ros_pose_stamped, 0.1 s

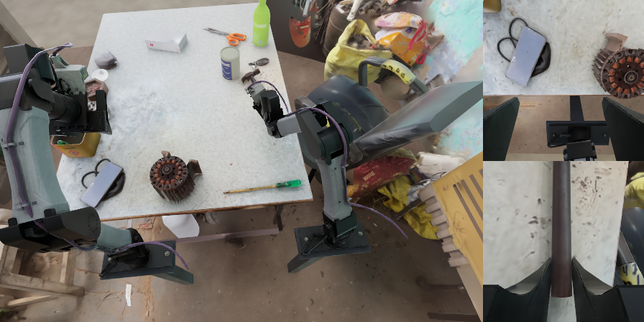R 545 -180 33, 90 2 -43, 24 -85 47, 20. L 275 351 322, 51 1 -86, -2 -100 -3, 87. Camera -158 -12 861, 48 -3 -87, -9 -100 -2
right_pose: {position: {x: 0.5455, y: -0.1798, z: 0.0331}, orientation: {x: 0.812, y: 0.234, z: 0.515, w: 0.139}}
right_gripper: {position: 0.0201}
left_pose: {position: {x: 0.2746, y: 0.3515, z: 0.3224}, orientation: {x: -0.965, y: 0.016, z: -0.262, w: 0.012}}
left_gripper: {position: 0.0870}

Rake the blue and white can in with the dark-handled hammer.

right_pose: {position: {x: 0.5563, y: -0.1815, z: 0.0580}, orientation: {x: 0.796, y: 0.229, z: 0.538, w: 0.159}}
right_gripper: {position: 0.0000}
left_pose: {position: {x: 0.2747, y: 0.3515, z: 0.3225}, orientation: {x: -0.965, y: 0.016, z: -0.262, w: 0.012}}
